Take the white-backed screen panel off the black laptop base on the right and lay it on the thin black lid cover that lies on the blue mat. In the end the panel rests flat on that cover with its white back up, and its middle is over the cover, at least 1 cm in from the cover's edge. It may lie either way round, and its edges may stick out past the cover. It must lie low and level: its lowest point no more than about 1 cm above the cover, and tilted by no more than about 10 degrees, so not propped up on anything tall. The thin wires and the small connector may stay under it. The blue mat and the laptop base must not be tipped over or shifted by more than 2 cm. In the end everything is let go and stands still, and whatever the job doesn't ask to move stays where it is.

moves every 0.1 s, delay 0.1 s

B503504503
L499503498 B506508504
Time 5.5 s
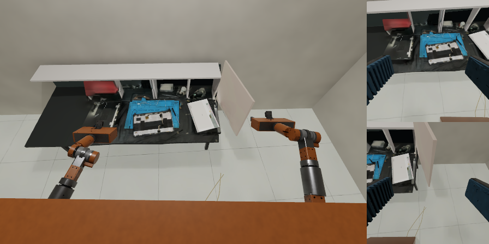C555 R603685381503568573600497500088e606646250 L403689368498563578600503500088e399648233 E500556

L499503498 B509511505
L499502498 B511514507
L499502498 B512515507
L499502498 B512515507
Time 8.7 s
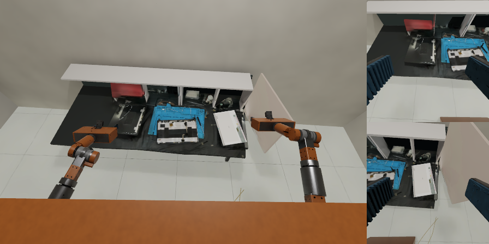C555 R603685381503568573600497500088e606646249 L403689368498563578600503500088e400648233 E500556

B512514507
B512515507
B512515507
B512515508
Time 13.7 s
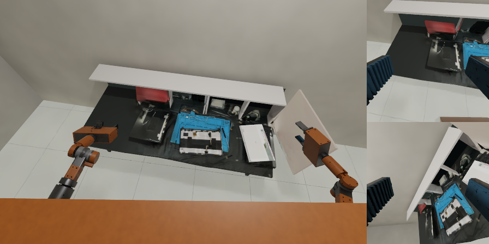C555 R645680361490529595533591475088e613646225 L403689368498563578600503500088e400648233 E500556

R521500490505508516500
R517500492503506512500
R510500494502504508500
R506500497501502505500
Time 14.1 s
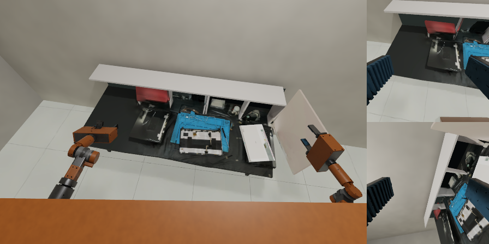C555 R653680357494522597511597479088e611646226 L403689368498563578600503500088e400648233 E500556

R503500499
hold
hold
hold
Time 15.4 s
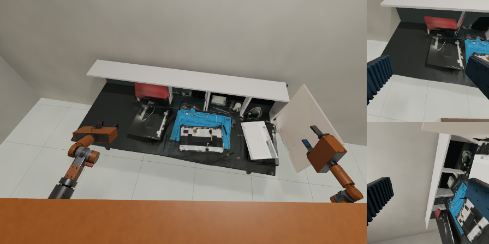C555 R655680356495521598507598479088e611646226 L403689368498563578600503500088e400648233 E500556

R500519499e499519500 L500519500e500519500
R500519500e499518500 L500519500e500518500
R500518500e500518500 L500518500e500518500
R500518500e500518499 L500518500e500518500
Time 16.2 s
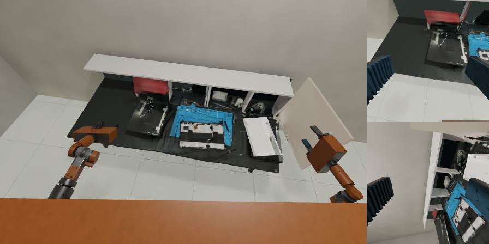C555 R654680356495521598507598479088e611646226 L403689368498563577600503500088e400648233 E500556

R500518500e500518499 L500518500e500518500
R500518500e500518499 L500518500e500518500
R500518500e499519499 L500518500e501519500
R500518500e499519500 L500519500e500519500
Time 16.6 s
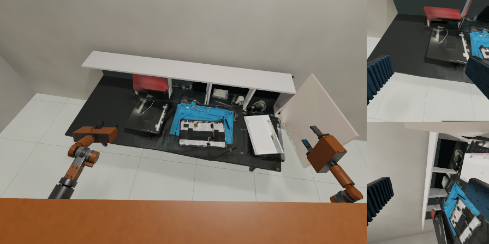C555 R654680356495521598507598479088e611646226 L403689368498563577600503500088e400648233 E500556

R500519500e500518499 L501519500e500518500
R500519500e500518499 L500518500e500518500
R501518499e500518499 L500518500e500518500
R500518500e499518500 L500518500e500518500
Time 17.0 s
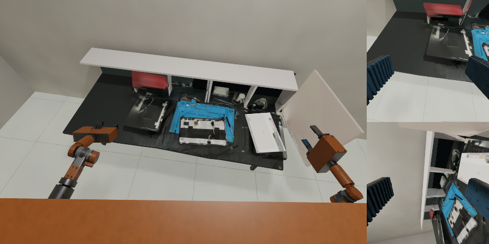C555 R654680357495521598507598480088e611646226 L403689368498563577600503500088e400648233 E500556

R500518500e499518500 L500518500e500518500
R500518500e500518499 L500518500e500518500
R500519500e500518499 L500518500e500518500
R500519500e499519500 L500518500e500518500
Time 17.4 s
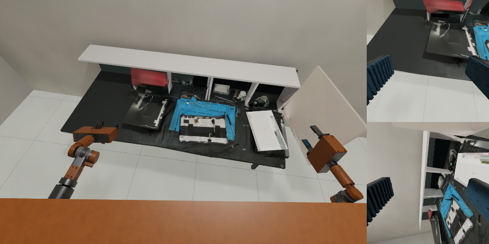C555 R654680356495521598507598479088e611646226 L403689368498563577600503500088e400648233 E500556

R500518500e499519500 L500519500e500519500
R500518500e500518499 L500519500e500518500
R500519500e500518499 L500518500e500518500
R500519500e500518499 L500518500e500518500
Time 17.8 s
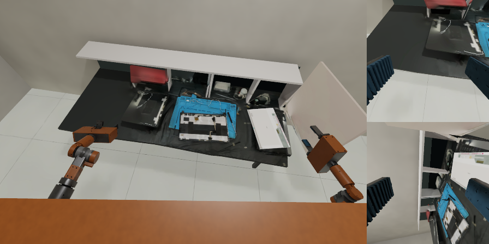C555 R655680356495521598507598479088e611646226 L403689368498563577600503500088e400648233 E500556

R500518500e499518499 L500519500e500518500
R500518500e499518500 L500518500e500518500
R500518500e499518499 L500518500e500518500
R500518500e500518499 L500519500e500519500
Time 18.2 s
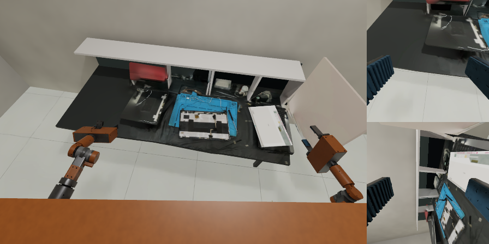C555 R654680356495521598507598479088e611646226 L403689368498563577600503500088e400648233 E500556

R500519500e500519499 L500519500e500519500
R500519500e500518500 L500518500e500518500
R500518500e499518500 L500518500e500518500
R500518500e499518499 L500518500e500518500
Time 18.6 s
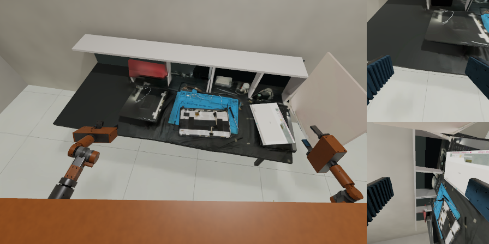C555 R654680356495521598507598479088e611646226 L403689368498563577600503500088e400648233 E500556

R500519500e500519499 L500519500e500519500
R500518500e500518499 L500519500e500518500
R500518500e500518500 L500518500e500518500
R500518500e499518500 L500518500e500518500
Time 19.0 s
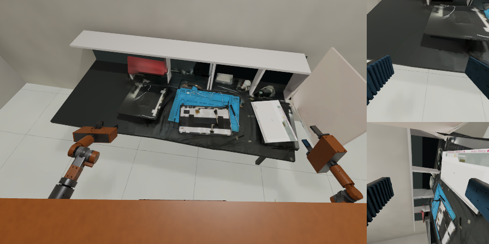C555 R654680356495521598507598479088e611646226 L403689368498563577600503500088e400648233 E500556

R500518500e499518500 L500519500e500518500
R500519500e500518499 L500518500e500518500
R501519500e500518499 L500518500e500519500
R500518500e500519499 L500518500e500519500
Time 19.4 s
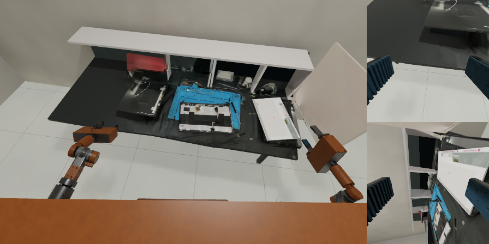C555 R654680356495521598507598479088e611646226 L403689368498563577600503500088e400648233 E500556

R500518500e499518499 L500519500e500518500
R500519499e499518499 L500519500e500518500
R500518500e499518499 L500518500e500518500
R500519500e500518499 L500518500e500518500
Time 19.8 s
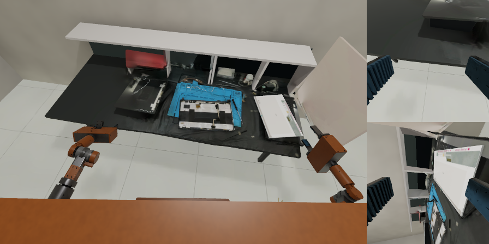C555 R654680356495521598507598479088e611646226 L403689368498563577600503500088e400648233 E500556

R500513500e500512499 L500512500e500512500
R500506500e499506500 L500506500e500506500
R500503500e499504499 L500504499e500504500
R500503500e500505499 L500504500e500505500
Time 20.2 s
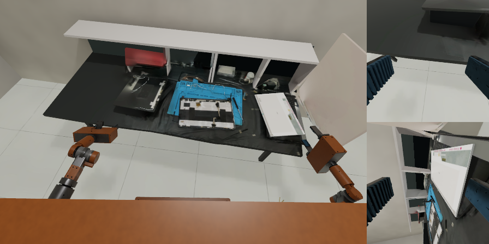C555 R654681356495521598507598479088e611646226 L403689368498563577600503500088e400648233 E500556

R500503500e499506499 L500504500e500506500
R500504500e499505499 L500503500e500505500
R500503500e500503499 L500503500e500503500
R500503500e500504499 L500503500e500504500
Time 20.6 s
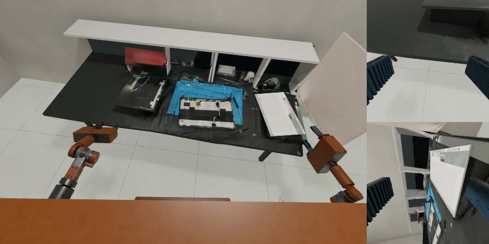C555 R655680356495521598507598479088e611646226 L403689368498563577600503500088e400648233 E500556

R500503500e500505499 L500503500e500505500
R500504500e499506498 L499503500e499506500
R500504500e499505499 L500504500e499505500
R500503500e499504499 L500503500e500504500
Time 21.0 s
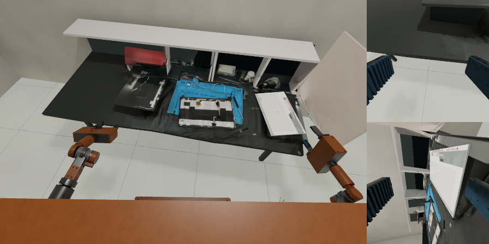C555 R655680356495521598507598479088e611646226 L403689368498563577600503500088e400648233 E500556

R500503500e500505498 L500503500e500505500
R500503500e500506498 L500504500e500506500
R500504500e499505499 L500504500e500505500
R500503500e499504499 L500503499e500504499
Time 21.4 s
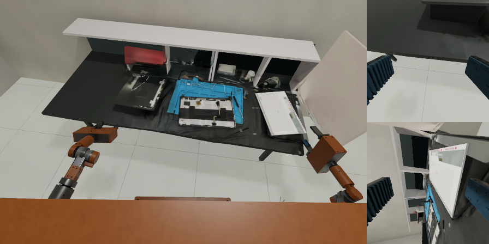C555 R654680356495521598507598479088e611646226 L403689368498563577600503500088e400648233 E500556

R500503500e499505499 L500503499e500505500
R500503500e499506498 L499504500e500506500
R500504500e500505499 L499504500e500504500
R500502500e500502499 Le499502500
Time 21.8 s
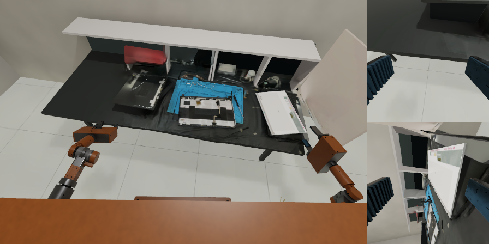C555 R654680356495521598507598479088e611646226 L403689368498563577600503500088e400648233 E500556

Re499502499 Le499502500
Re499502499 Le500502500
Re500502499 Le500502500
Re500502499 Le500502501
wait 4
R501503503
R501506506
R503512515501501500500
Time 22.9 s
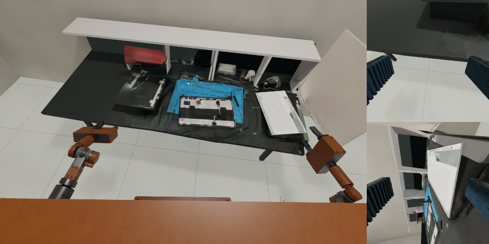C555 R654682357495522597507597479088e611646227 L403689368498563577600503500088e400648233 E500556

R504516522
R502513520
R501510516
R501507511
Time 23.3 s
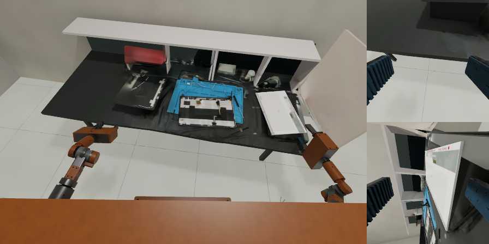C555 R655688365495521598506598480088e611646236 L403689368498563577600503500088e400648233 E500556

R500505507
R500502503
hold
hold
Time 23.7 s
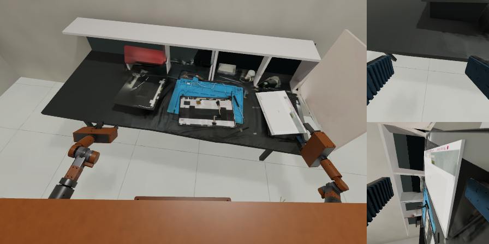C555 R655689366495521598506598480088e611646239 L403689368498563577600503500088e400648233 E500556

hold
R501501504499501500500
R502501507
R501500509
R500501511
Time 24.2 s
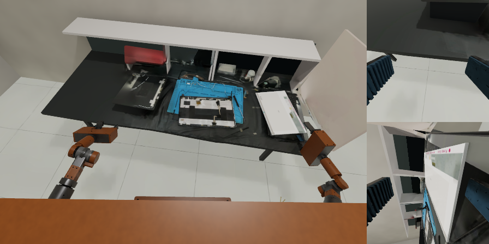C555 R656688368496521598506598479088e611646241 L403689368498563577600503500088e400648233 E500556

R499501513
R499500514
R500500512
R500500510
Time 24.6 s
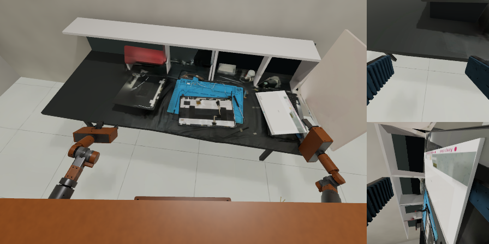C555 R656689373496521598506598479088e612645245 L403689368498563577600503500088e400648233 E500556

R500500505
hold
hold
hold
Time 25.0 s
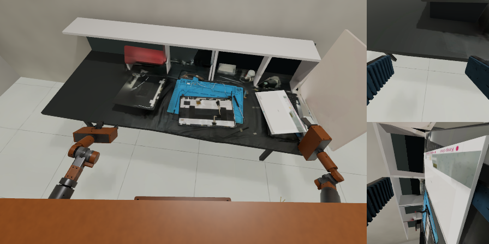C555 R656689375496522598506598479088e612644247 L403689368498563577600503500088e400648233 E500556

R500500500501500500460
R500500499502500500460
R500501499502500500460
R500501499501500500460
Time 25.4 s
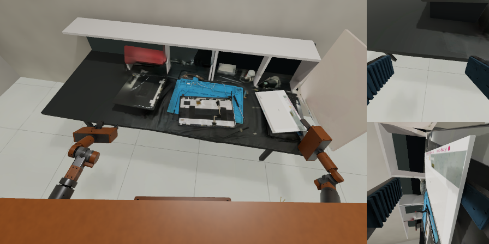C555 R656689375496520598506598480060e612644247 L403689368498563577600503500088e400648233 E500556

R500500499502500500460
R500500499503500500460
R501501498502500500470
R500501498502500500483
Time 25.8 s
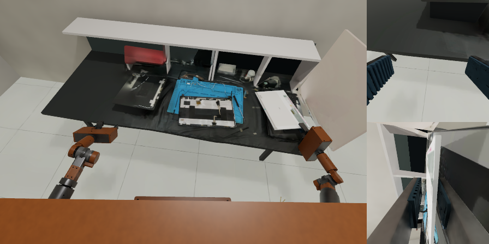C555 R656689374496519598506598482011e612644248 L403689368498563577600503500088e400648233 E500556

R500500499503500500495
R501500498
R501498499
R500496499502500500500
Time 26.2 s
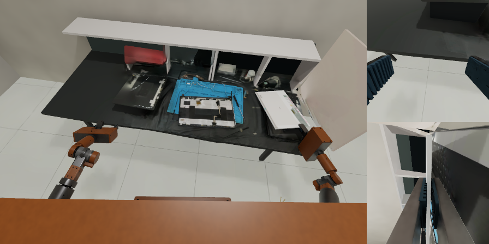C555 R656689374496517599507598484004e612644248 L403689368498563577600503500088e400648233 E500556

R498488498503500501496
R497483497504500502496
R493480494504500503496
R491479491504501503496
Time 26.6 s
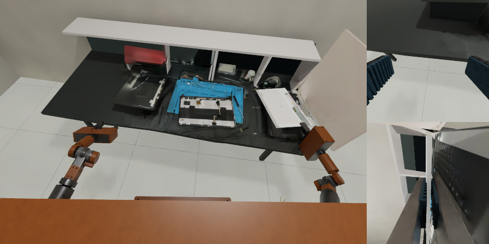C555 R655683373496514599505599487004e610645246 L403689368498563577600503500088e400648233 E500556

R490483491504501502496
R491488492503500501496
R495494495
R499499498
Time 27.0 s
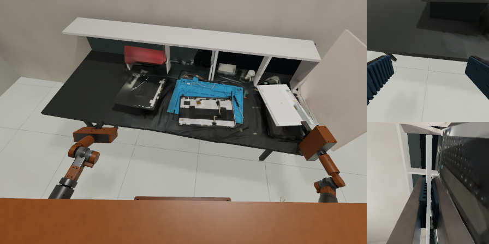C555 R651677370496510599503599490004e606647240 L403689368498563577600503500088e400648233 E500556

hold
hold
hold
hold
hold
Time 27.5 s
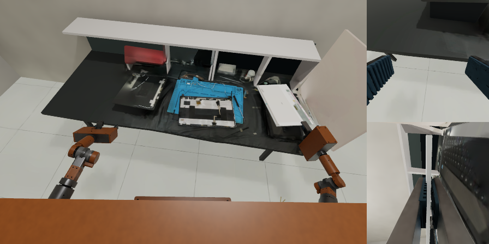C555 R651677370496510599503600491004e606647240 L403689368498563577600503500088e400648233 E500556

hold
hold
R494499500
R488498500501500501496
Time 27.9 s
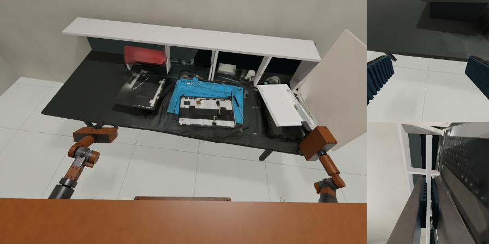C555 R651676370496509600503600491004e604647239 L403689368498563577600503500088e400648233 E500556

R476496500
R466496500
R453495500
R445494500
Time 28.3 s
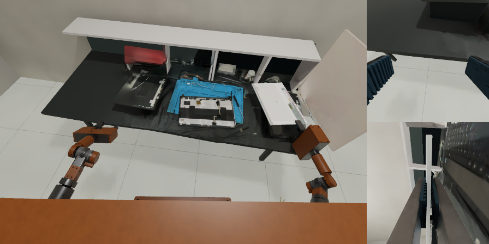C555 R640675370497508600502600492004e597648237 L403689368498563577600503500088e400648233 E500556

R437495501500498501496
R433497501
R431499500500498500496
R431500500500498500496
